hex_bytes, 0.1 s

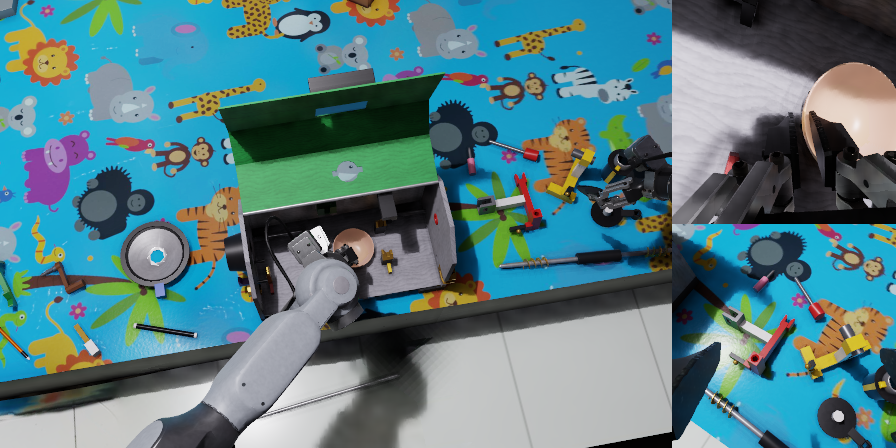R 449 1147 534, -41 77 49, 76 -1 65, 100. L 0 1341 441, 6 90 44, 83 -29 48, 10. Camera 1605, 0 93 36, 100 0 0

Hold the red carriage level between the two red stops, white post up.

800800800800800800000800800800800800800D54
